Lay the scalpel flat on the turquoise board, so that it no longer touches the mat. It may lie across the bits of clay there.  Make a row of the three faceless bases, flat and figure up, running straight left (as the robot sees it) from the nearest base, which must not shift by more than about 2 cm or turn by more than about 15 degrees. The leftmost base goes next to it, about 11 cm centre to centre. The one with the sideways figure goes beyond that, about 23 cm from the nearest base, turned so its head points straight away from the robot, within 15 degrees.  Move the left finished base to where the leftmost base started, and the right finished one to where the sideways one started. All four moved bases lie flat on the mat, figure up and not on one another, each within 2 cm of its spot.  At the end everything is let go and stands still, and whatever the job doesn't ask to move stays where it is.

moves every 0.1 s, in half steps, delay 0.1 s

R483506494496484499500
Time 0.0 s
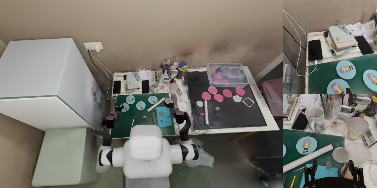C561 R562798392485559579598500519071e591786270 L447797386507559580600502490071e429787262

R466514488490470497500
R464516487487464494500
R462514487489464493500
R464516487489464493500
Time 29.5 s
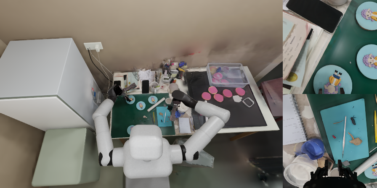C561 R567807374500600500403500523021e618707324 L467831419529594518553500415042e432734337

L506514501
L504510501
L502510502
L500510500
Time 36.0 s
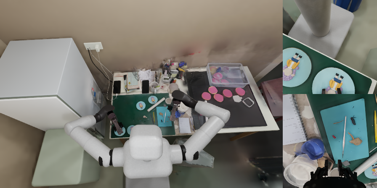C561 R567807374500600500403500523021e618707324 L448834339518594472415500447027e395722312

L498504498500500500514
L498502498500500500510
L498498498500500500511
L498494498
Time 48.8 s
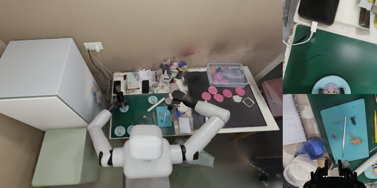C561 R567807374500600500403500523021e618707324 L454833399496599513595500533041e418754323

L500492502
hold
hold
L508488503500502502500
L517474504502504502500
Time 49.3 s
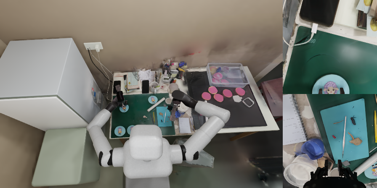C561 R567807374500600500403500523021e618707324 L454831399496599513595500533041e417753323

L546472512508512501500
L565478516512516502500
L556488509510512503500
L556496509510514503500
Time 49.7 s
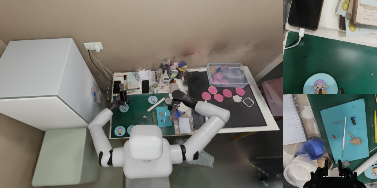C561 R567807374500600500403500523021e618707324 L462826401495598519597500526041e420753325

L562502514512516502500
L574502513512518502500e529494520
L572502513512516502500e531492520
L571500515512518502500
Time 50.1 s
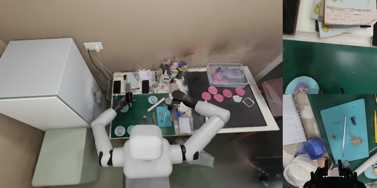C561 R567807374500600500403500523021e618707324 L475826404496596528599499516041e425753327

L572502513512518502500
L570504513512516502500
L573504515512516500500
L569504515512516500500
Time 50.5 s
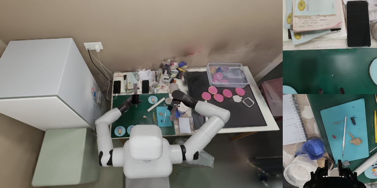C561 R567807374500600500403500523021e618707324 L489826407499593538600499504041e432753330

L568502513514516500500
L570502513514518500500
L570504513512518500500
L568504513512516500500
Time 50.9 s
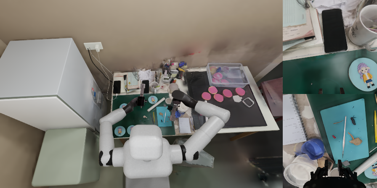C561 R567807374500600500403500523021e618707324 L504826411505588547600499492041e439754332

L562502512512514498500
L552502509510512499500
L536502510506508501500
L529502506504506499500
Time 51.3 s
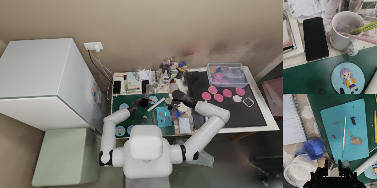C561 R567807374500600500403500523021e618707324 L515826413510584553598499482041e446754333

L525502507506506499500
L521502505506506501500
L519504504502506502500
L515502504502504500500
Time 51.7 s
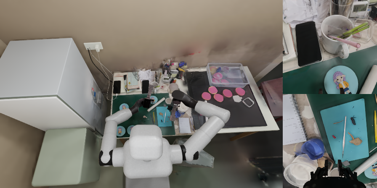C561 R567807374500600500403500523021e618707324 L521826414513583555598499478041e449754333

L513500504
L512502502504504499500
L514502502504504499500
L510502501
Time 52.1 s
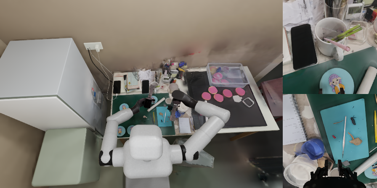C561 R567807374500600500403500523021e618707324 L523826415515581556597499476041e451753334

L506502499
hold
hold
hold
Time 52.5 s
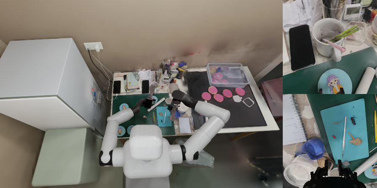C561 R567807374500600500403500523021e618707324 L525826415515581557597499476041e452753334

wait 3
L508510513
L513518524
L511514521
L508512517
L508512515
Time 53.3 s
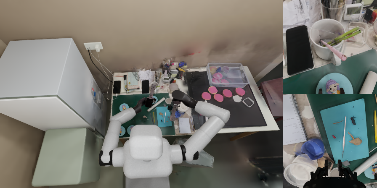C561 R567807374500600500403500523021e618707324 L527830419515581556597499476041e457753334

L508512513
L503510510
L503512508
L502510504
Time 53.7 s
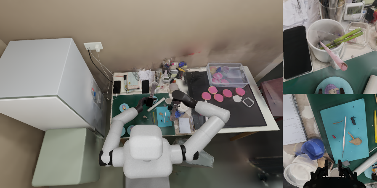C561 R567807374500600500403500523021e618707324 L528832421515581557597499476041e462753333

L502508500
L500508500
L500508500500502500495
L500506498500502500495
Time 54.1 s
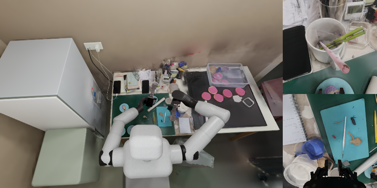C561 R567807374500600500403500523021e618707324 L528834422515581557597499475041e464753333

L500506498500500500494
L500506500500500500494
L500504500500500500494
L502502498500500500494
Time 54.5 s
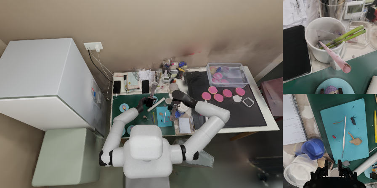C561 R567807374500600500403500523021e618707324 L528834422515581557597499475033e464753333

L499502496498500500494
L499502496498500500494
L500502498500500500494
L500502498500500500494
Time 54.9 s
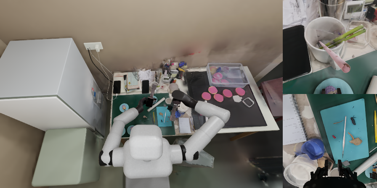C561 R567807374500600500403500523021e618707324 L528834422515581557597499475027e464753333

L500502498500500500495
L496492499500500500495
L492482499500500500507
L486466502
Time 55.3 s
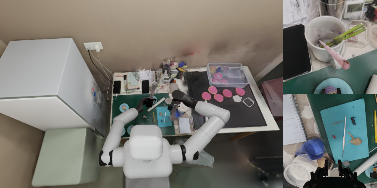C561 R567807374500600500403500523021e618707324 L527834421515581556597500475027e463753333

L485452506
L491466507
L499484506
L502494502
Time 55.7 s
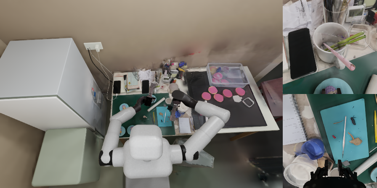C561 R567807374500600500403500523021e618707324 L525828421515581557597500475027e457752334

L500496502
L500496502
L500496502
hold
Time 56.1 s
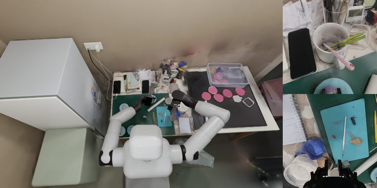C561 R567807374500600500403500523021e618707324 L525828421515581557597500475027e457752334

hold
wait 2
L470500502
L440500502
L446500503
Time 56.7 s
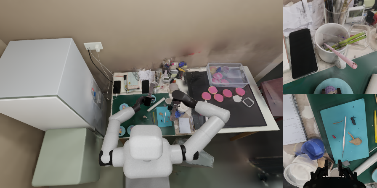C561 R567807374500600500403500523021e618707324 L522828421515581557597499475027e454752334

L452500500
L443498499
L422500502
L450500500
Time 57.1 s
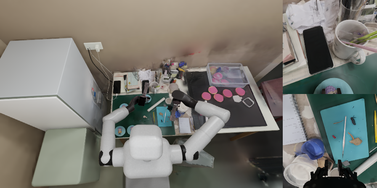C561 R567807374500600500403500523021e618707324 L510828422515581557597499475027e443751334

L454500500
L443498499
L420500502e445506481
L448502501e468508484
